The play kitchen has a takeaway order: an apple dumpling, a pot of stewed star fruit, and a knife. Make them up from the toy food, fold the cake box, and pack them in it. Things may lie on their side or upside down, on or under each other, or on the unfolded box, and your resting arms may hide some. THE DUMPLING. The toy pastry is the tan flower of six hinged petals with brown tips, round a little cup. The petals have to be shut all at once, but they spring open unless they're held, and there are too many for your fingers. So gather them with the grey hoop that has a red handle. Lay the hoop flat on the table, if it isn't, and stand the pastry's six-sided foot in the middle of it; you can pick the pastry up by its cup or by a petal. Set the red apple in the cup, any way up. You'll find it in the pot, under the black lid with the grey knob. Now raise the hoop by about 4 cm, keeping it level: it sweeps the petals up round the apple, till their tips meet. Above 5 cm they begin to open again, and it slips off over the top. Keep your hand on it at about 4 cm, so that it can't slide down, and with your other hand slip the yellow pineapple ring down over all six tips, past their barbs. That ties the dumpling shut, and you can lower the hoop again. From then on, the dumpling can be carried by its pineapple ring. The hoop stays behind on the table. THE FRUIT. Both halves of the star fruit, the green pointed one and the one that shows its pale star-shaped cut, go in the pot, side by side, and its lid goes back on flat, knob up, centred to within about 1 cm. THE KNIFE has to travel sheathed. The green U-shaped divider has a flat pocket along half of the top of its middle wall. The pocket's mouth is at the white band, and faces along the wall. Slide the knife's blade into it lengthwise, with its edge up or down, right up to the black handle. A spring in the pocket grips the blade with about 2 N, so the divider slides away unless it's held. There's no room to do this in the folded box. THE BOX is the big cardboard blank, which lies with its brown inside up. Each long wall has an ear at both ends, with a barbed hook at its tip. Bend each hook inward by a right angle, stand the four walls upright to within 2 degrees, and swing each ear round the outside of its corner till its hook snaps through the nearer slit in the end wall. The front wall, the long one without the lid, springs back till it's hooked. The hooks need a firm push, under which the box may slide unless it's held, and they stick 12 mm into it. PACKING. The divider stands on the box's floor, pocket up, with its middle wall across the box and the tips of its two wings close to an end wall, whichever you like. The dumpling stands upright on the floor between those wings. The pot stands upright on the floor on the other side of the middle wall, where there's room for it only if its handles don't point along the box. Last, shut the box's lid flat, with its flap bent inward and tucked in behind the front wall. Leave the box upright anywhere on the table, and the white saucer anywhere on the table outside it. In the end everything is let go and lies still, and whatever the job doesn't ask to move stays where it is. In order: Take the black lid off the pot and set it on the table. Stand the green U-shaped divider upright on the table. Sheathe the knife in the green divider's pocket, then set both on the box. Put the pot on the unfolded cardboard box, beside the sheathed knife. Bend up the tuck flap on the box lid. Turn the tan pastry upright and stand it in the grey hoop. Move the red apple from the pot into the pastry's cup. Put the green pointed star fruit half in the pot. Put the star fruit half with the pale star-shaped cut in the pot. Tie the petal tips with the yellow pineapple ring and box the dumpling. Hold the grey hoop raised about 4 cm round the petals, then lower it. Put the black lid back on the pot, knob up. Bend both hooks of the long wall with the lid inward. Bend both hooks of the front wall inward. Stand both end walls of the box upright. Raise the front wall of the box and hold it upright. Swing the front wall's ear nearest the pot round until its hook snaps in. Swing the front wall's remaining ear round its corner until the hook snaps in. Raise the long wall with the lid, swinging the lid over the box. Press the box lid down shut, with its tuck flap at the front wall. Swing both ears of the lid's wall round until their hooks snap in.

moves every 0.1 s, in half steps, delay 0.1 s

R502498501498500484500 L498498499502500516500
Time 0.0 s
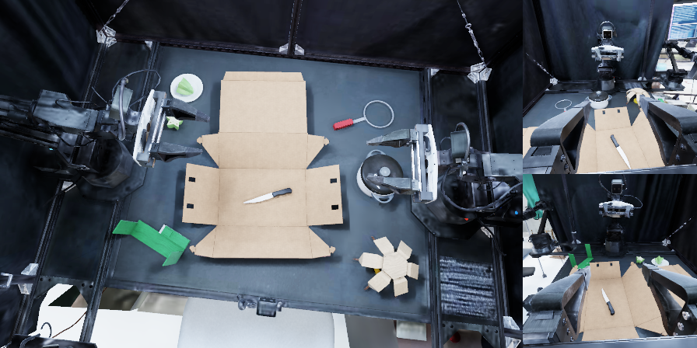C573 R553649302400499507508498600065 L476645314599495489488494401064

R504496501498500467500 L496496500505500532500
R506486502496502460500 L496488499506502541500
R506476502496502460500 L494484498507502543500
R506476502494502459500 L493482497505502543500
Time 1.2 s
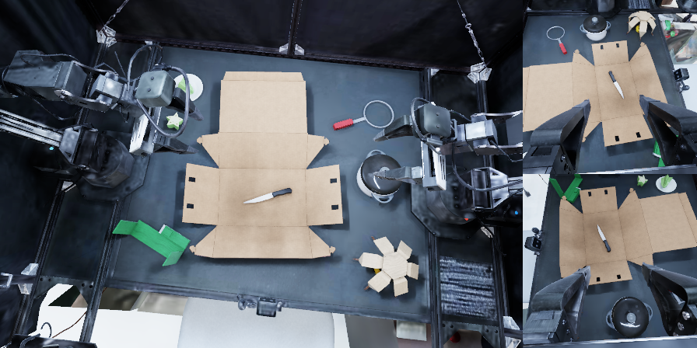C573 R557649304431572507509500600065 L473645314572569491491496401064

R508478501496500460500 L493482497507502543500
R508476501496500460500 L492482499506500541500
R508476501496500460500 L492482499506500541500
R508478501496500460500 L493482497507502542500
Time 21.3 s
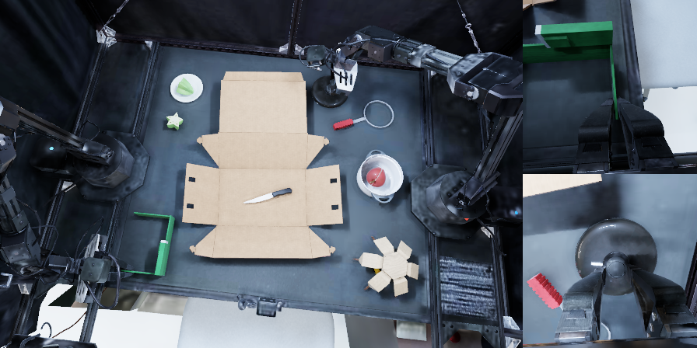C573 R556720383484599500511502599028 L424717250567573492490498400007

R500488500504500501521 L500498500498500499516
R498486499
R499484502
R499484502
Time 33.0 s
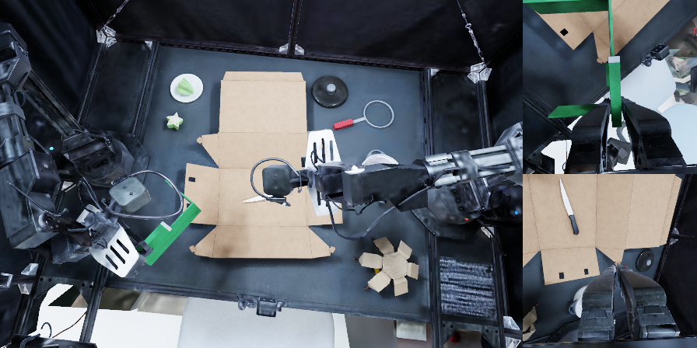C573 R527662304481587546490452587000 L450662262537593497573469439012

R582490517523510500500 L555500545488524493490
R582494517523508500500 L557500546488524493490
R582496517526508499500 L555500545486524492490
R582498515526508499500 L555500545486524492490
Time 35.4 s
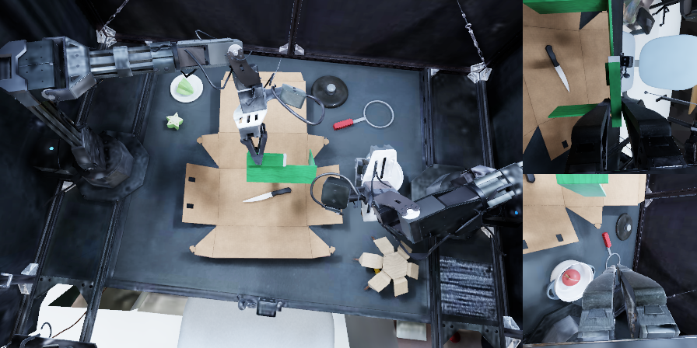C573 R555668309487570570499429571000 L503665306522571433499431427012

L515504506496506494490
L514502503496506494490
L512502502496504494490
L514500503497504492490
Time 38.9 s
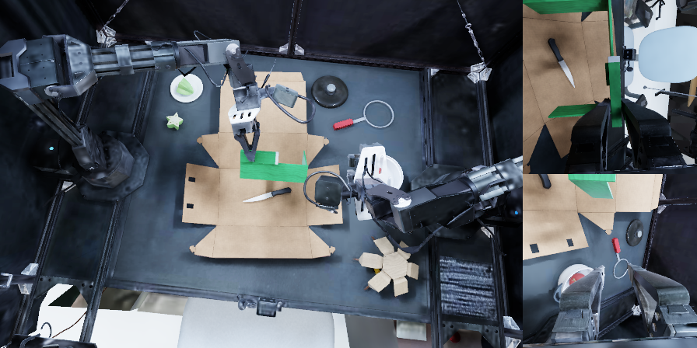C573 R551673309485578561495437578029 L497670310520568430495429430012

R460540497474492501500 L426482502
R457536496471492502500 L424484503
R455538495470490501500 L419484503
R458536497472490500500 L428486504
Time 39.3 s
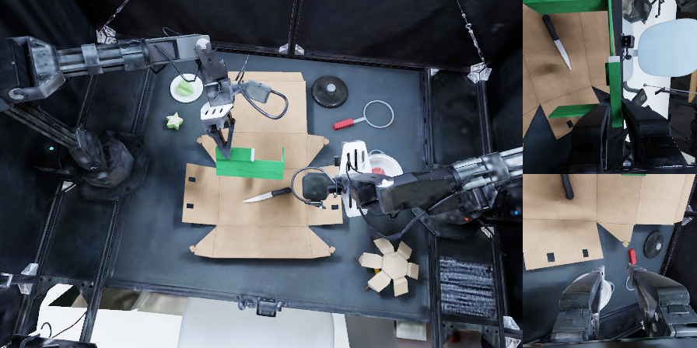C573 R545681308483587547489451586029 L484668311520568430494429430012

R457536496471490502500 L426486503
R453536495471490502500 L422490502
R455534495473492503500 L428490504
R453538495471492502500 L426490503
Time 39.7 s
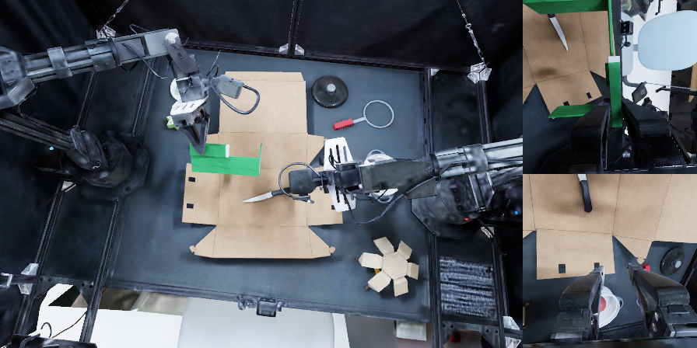C573 R539689308482593532483465592029 L470666312521568430494430429012

R449540493469490503500 L421492504
R453538495471492502500 L428494502
R448544491473494503500 L457496500
R443546486475492503500 L482498495
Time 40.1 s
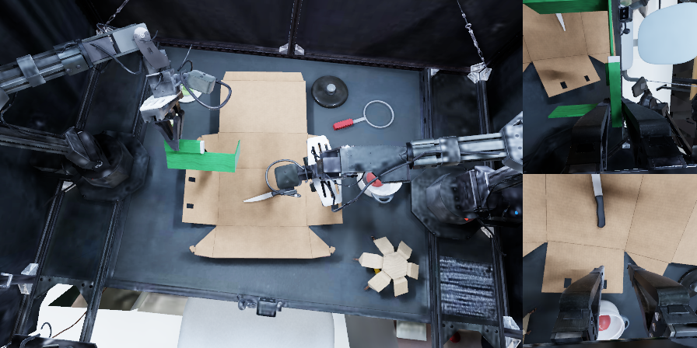C573 R532697307483597515477481596029 L458665314521569430494430429012

R444548485477494504500 L495500496
R461528491483496504500 L500500496
R464518493487498506500
R465516491487498506500
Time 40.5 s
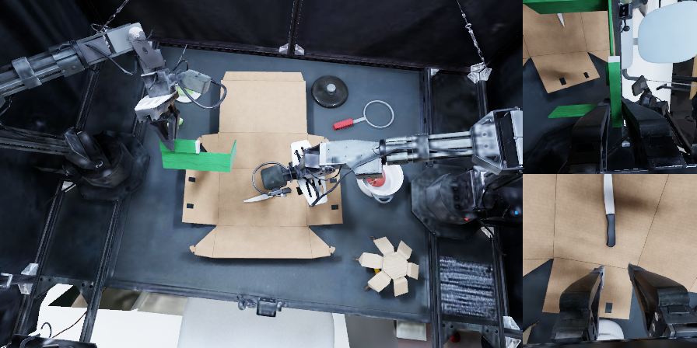C573 R526706305483598504474492596029 L456665313521569430494430429012

R465518491489498506500
R471512493490498505500
R474506496492498505500
R475504497493498506500
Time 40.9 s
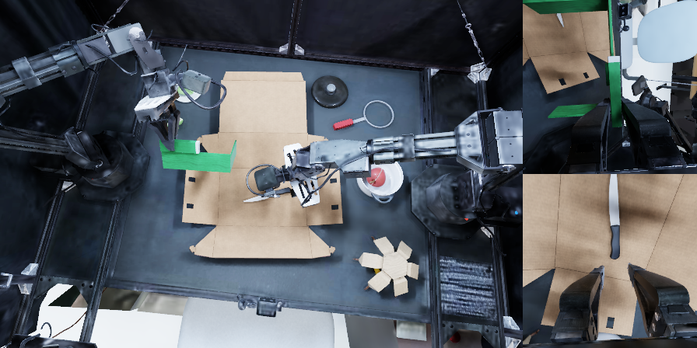C573 R522710303483599498472497596029 L456665313521568430493430429012

R475504497493498506500
R476502495493498506500
R478500496493500506500
R480498496494500504500
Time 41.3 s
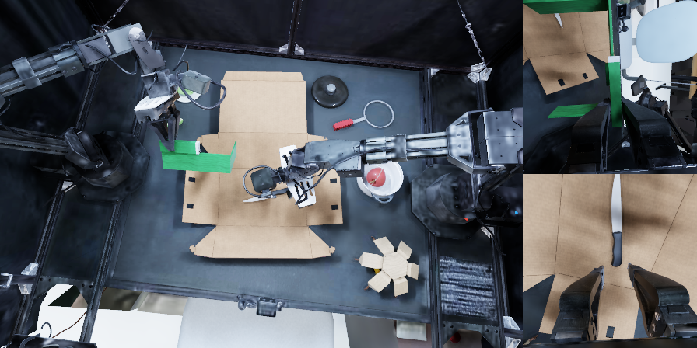C573 R520713303483598495471500596029 L456665313521568430493429430012

R481492499496500505500
R486490499
R487488499498500506500
R489490500
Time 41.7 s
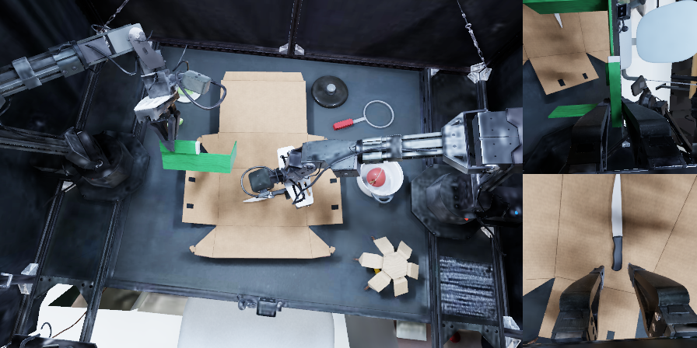C573 R519714302483598494471501596029 L456665313521568430493429430012

R489490502
R489488500
R489488500
R489488500
R489488500498500506500
R487488499498500506500
R489488500
R489488500
R489488500
R487486499498500506500
R489488500
R487488499498500506500
R489488500
R489488500
R489488500498500506500
R489488500498500506500
R489488500498500506500
R489488500498500506500
R489488500498500506500
R489488500
R489488500
R489508502498502506500
R489528502498504506500
R492542505
R499542504
R501534503
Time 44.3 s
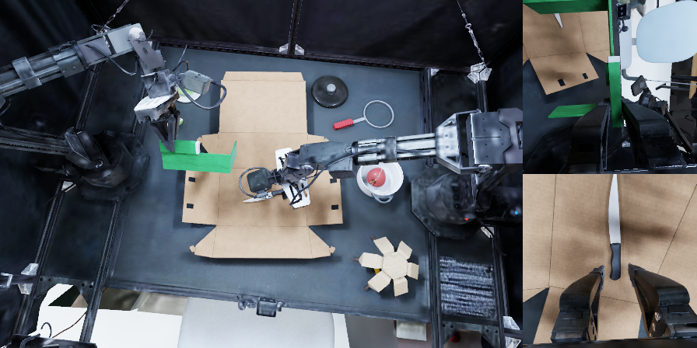C573 R517720303481598494473500596029 L456665313521568430493429430012

R499526502
R499520502
R502516501
R502508501
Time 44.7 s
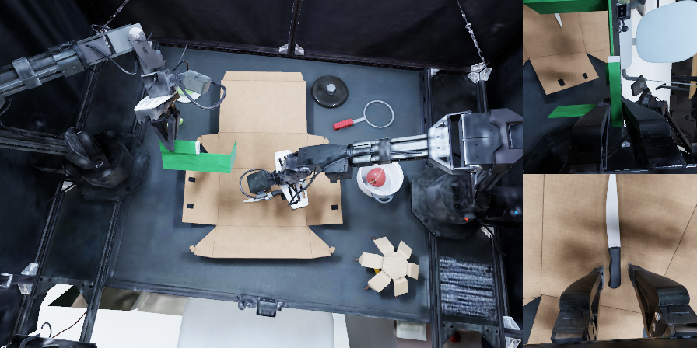C573 R517723303481598494473500596029 L456665313521568430493429430012

R502506501
R504506500
R504506501
R502506501498502499471
R504506500498500499471
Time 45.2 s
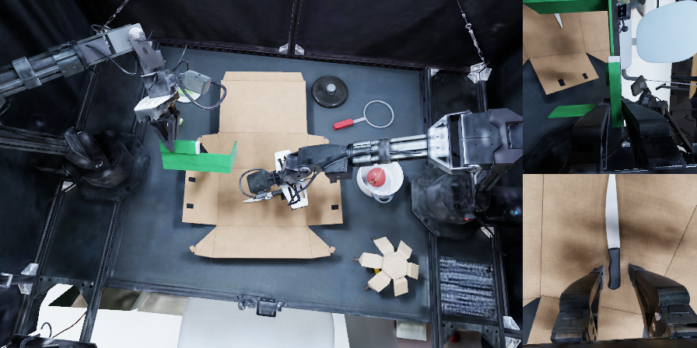C573 R517723303480598494473501596017 L456665313521568430493429430012

R503506503500500500484
R503506503500500500487
R503506503500500500487
R505506504500500500487
R505506504
R503506503
R503506503
R506506502
R505506504
R503506503
R513476505504502500490
R524450505507504498490
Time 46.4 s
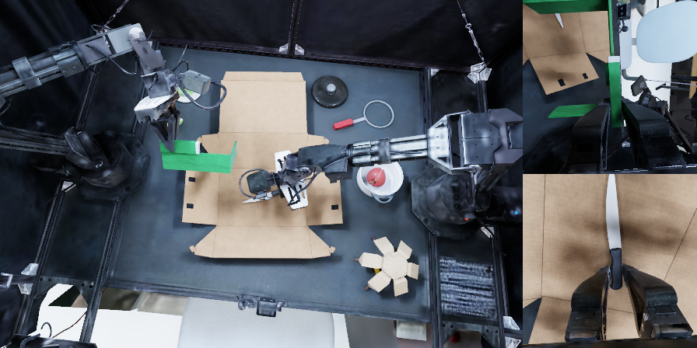C573 R517723303481598495473500596014 L456665313521568430493429430012

R531424503508504501490
R540416503513504505490
R554422499519504505490
R562430500522506504490
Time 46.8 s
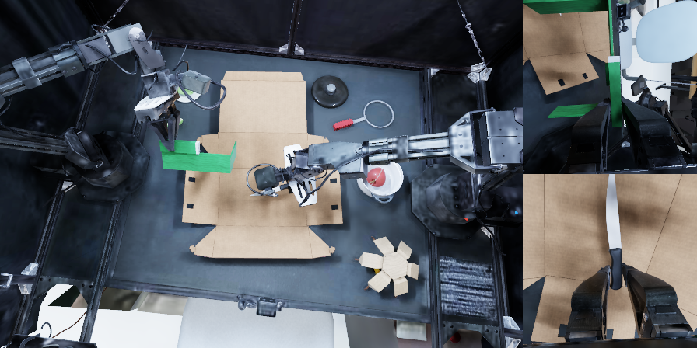C573 R523714305482598502477494597014 L456665313521568430493429430012

R544448498516502504490
R543450500516504504490
R555448502518506505490
R564438501522506504490
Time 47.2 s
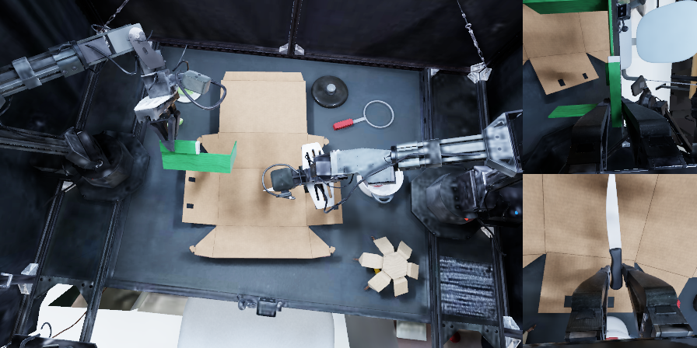C573 R532706306482597514480482596014 L456665313521568430493429430012

R546456498516502504490
R548458499516502502490
R557454503516506502490
R565444504520508504490
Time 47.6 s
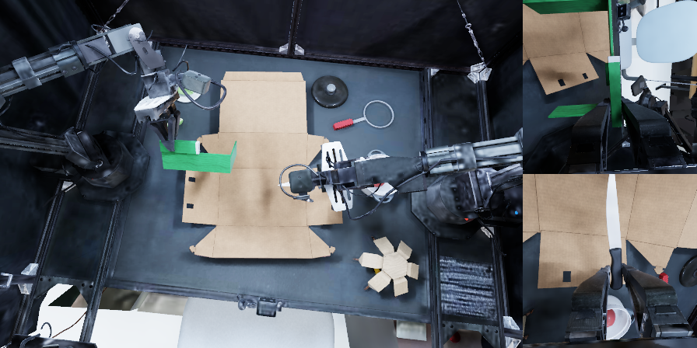C573 R541698307482595526483471594014 L456665313521568430493429430012

R547458501516504502490
R544456502519506501490 L529502496
R545448505525508501490 L560504495
R545444505525508501490 L572502491
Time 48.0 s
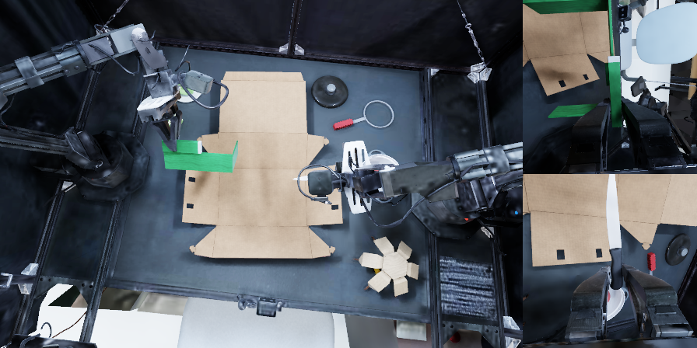C573 R551688308482590540489458590014 L460666313521568429494429430012

R528442505529508503490 L577498489
R513442505532510502490 L581498491
R502444501529508503490 L578498492
R494442500529508503490 L578498492
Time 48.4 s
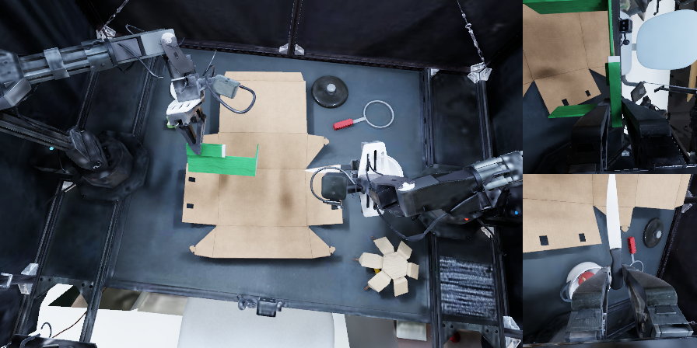C573 R555679309484583554493445583014 L471667312521568429494429430012

R489442502532510502490 L583498491
R487446499529510503490 L576496491
R490466498518506503490 L577496489
R492482499508502501490 L579494490
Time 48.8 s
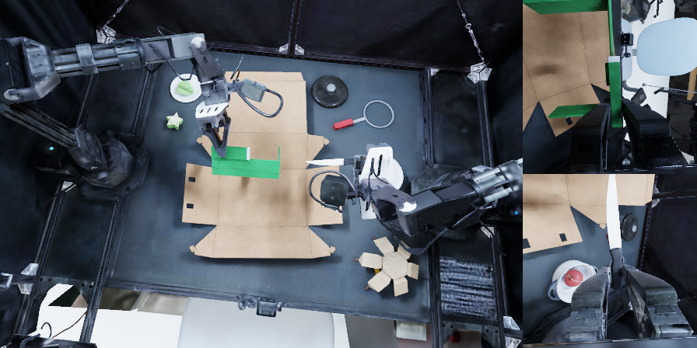C573 R554670310487572569497431572014 L486668311520567429494428430012

R494494500 L575494490
R494496498 L550492492
R494498498 L542490493
R494498498 L539490494
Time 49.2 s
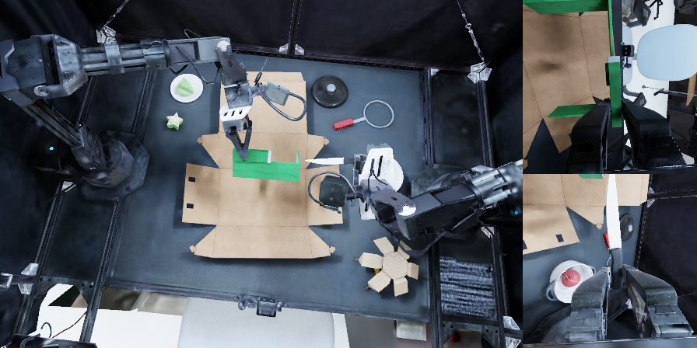C573 R554669310488571569498430571014 L495669310520567429495428430012

R494498498 L538490491
R494496498 L531488491
R494496498 L529486492
R496496499 L524486492
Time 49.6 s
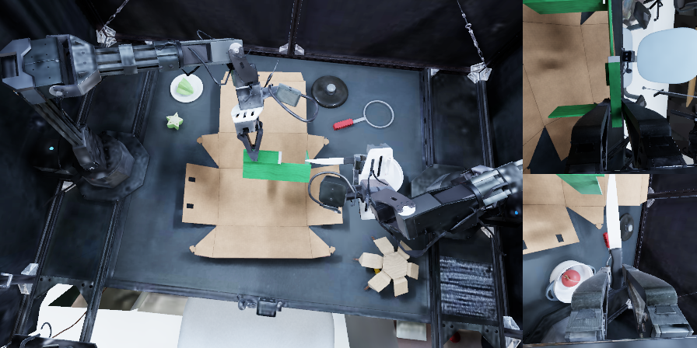C573 R554669310488571569497430571014 L501669310520567429495428430012

R494496498 L522488493
R494496498 L522486493
R494498498 L521486495
R494498498 L517484494
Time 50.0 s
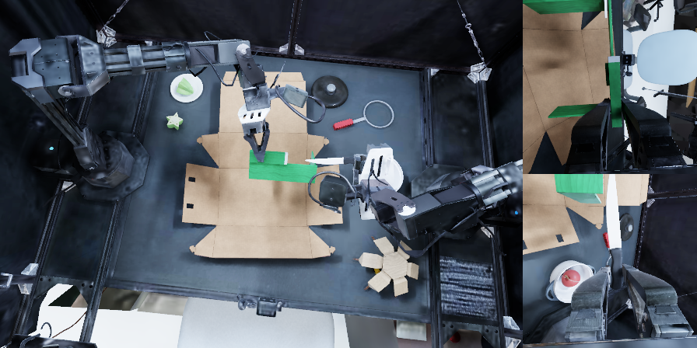C573 R554669310488571569498430571014 L504670309520567429495428430012

R496498499 L513486494
R496498499 L507484494
R496498499 L504486495
R496498499 L504486495
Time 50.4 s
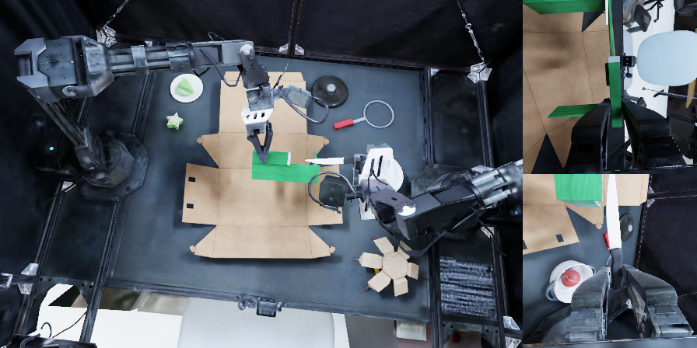C573 R554669310488571569498430571014 L505670309520567429495428430012

R496498499 L504486495
R496498499 L504482495
R496498499 L504484495
R494498498 L503484493
R496498499 L502484494
L504484495
L503484497
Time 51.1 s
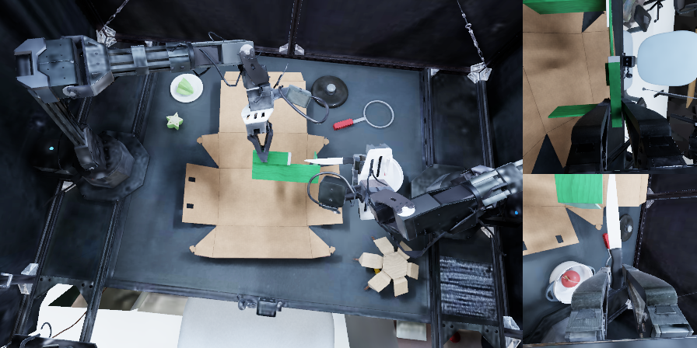C573 R554669310487571570498430571014 L505670309520567429495428430012

L503484497
L502484494
L502486494
L502486494
L501488496
L501486496
L501486496
L503486497
L501486496
L501488496
L500490496
L501488496
L501488496
L501488496
R494498500499500502490 L501488496
R488496504 L501488496
R487494506501502503490 L502486494
R484494507 L501488496
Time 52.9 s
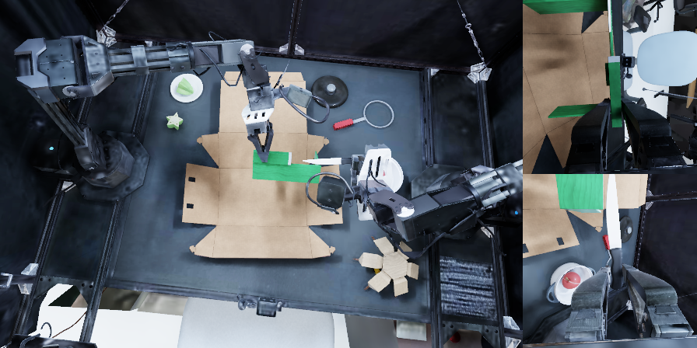C573 R552668309486571570498430571014 L506669309521567429494428430012

R486494508499502504490 L500490496
R486494509 L500490496
R490496509 L501490498
R495496509 L501490498
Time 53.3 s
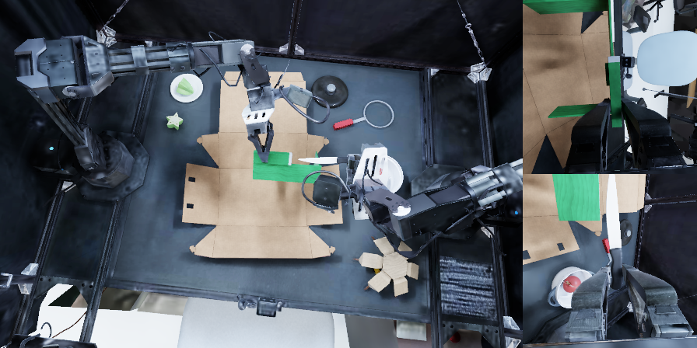C573 R550667309485571569500430571014 L506669309521567429494429430012

R498500506 L499490497
R500500506 L501490498
R500500506 L499490497
R500500506 L501490498
R500498506 L501490498
R500500506 L499490497
R500498504 L501490498
L501490498
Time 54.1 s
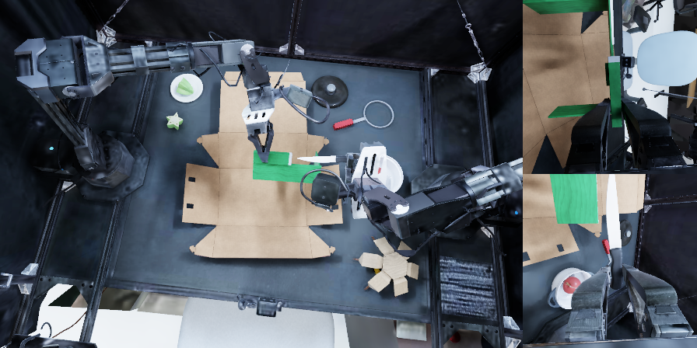C573 R549667310485571569500430571014 L506669309521567429494429430012

L500490496
R500498504 L500492496
L500490496
L501490498
L501490498
L499492497
L499490497
L501490498
L501490498
L501492498
L501490498
L501490498
L501490498
L501490498
L500490500
L501490498
L501492498
L501490498
R494498498 L500492500
R487496495502502501490 L498492499
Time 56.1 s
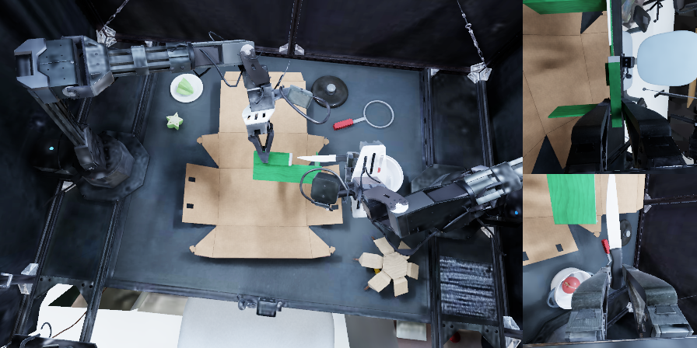C573 R549667310486571569500430571014 L506669309521567429494429430012

R482498495 L498490499
R489504496 L498492499
R488506498 L500492500
R486506499 L498492499
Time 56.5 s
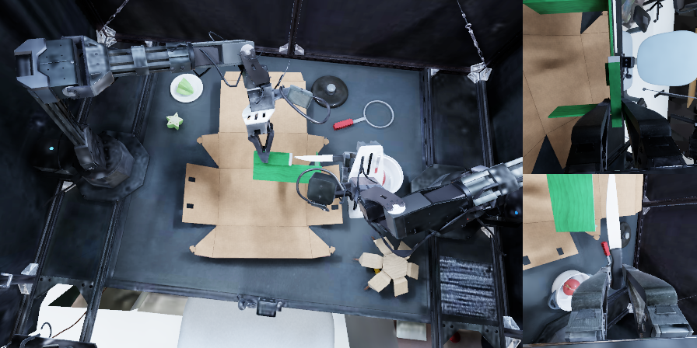C573 R547666310485570570501430571014 L506669309521567429494429430012

R483506500 L498492499
R489506502 L500492500
R485504501 L500492500
R483506500 L499492502
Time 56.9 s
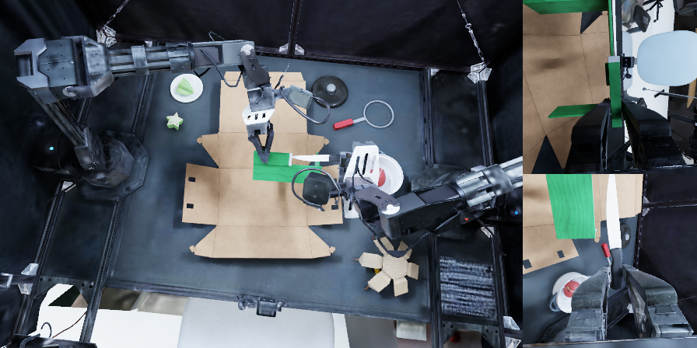C573 R545666310486570570501430571014 L506669309520567429494429430012

R480504501 L499492502
R480506501 L500492500
R483506500 L500492500
R483506500 L500492500
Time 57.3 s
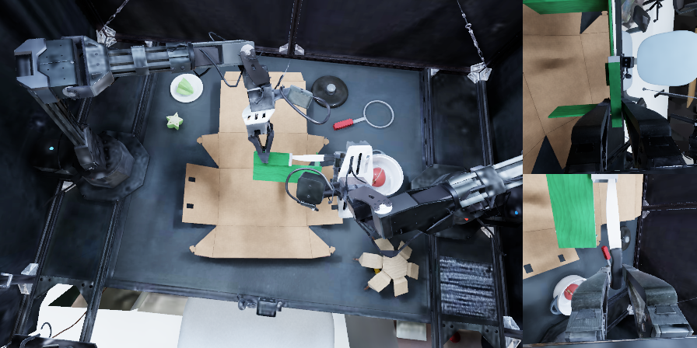C573 R542666310486570570501430571014 L506669309521567429494428430012

R483506500 L500492500
R483506500 L499492502
R480504501 L499494502
R478506500 L502492501
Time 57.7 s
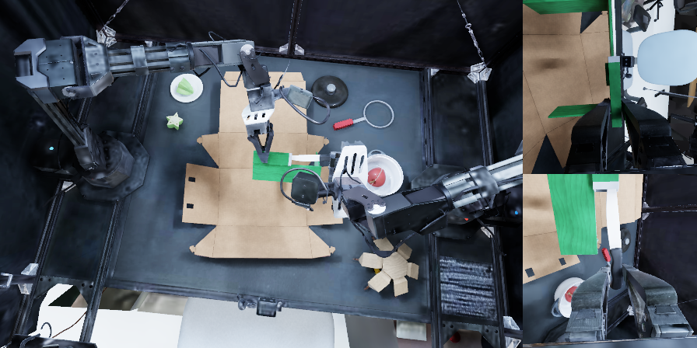C573 R540666310486570570501430571014 L506669309520568429493429430012

R480506501 L502494501
R480506501 L500494500
R480504501 L502494501
R480504501 L500494500
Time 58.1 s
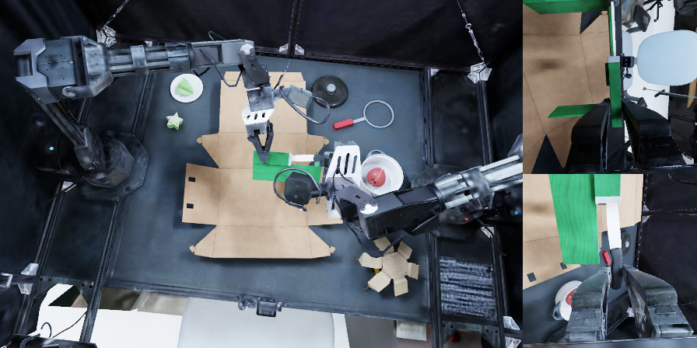C573 R537667310486570570501430571014 L506669309520568429493429430012

R480504501 L500494500
R480504503
R482506502
R480506501
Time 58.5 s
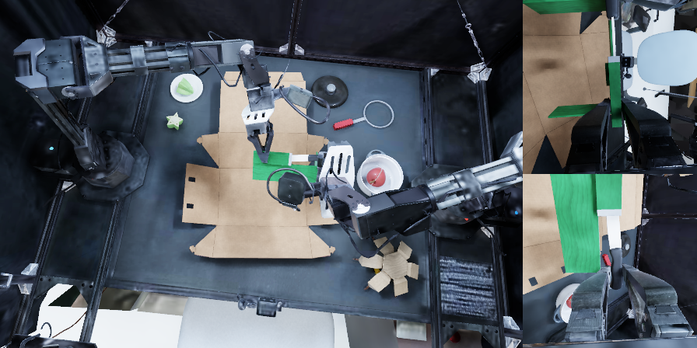C573 R534667310486570570501430571014 L506668309521568429493429430012

R480506501
R481506504
R480508501
R481508504
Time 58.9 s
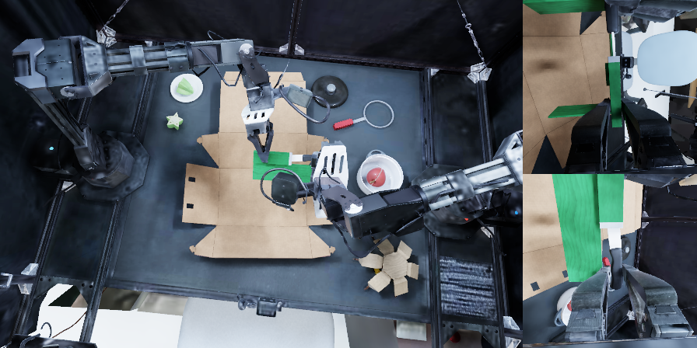C573 R531667310485570570501430571014 L506668309521568429493429430012

R484506502
R483506504
R481506504
R483506504
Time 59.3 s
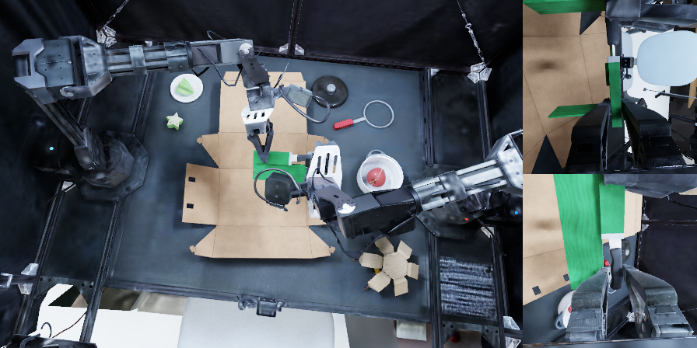C573 R528667310485570570501430571014 L506668309521568429493429430012

R483506504
R483506504
R483508504
R488508504
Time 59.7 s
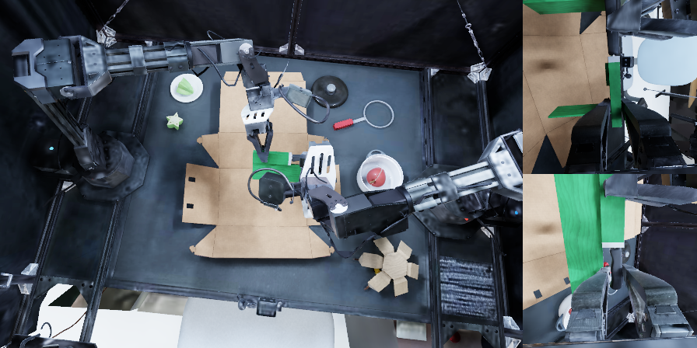C573 R526667310486570570501429571014 L505668309521568429493429430012

R500500500 L505500498
R500500500 L505500498
L505500498
L504500500
R500502500500500500514 L505500498
R500500500500500500508 L505500498
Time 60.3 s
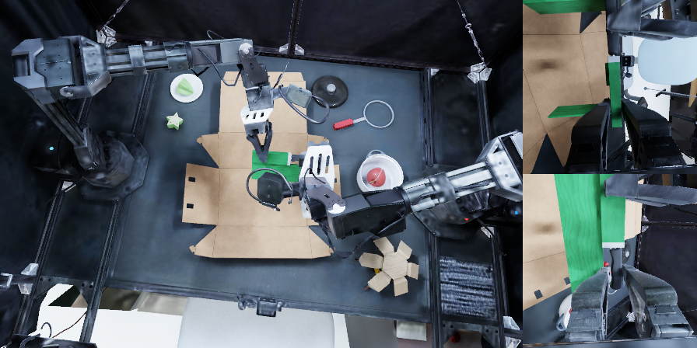C573 R526667310487570570501429571014 L505668309520568430493429430012

R499500502500500500505 L504500500
L504500500
R500504496
R500502496
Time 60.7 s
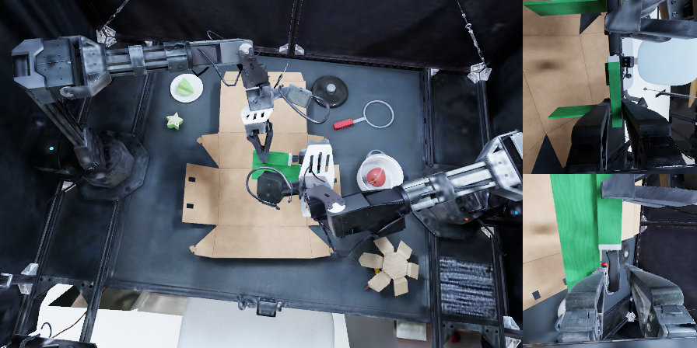C573 R525667311487570571501429570021 L505668308521568429493429430011

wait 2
R505482476
R508460456
R511446438
R533474464493504502500 L499504502
R555508496484510502500 L497504501
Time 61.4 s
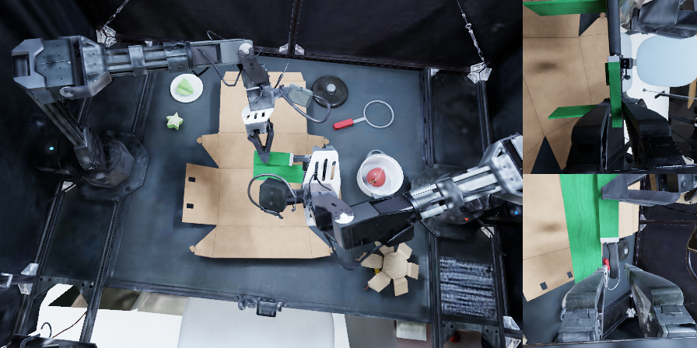C573 R527661304487570570502430571021 L506667308522567429493429430011

R571522521481514505500 L497504501
R578526532480516507500 L500508504506512500490
R578530530478516507500 L502512507511520498490
R577532528478516507500 L505516508513524499490
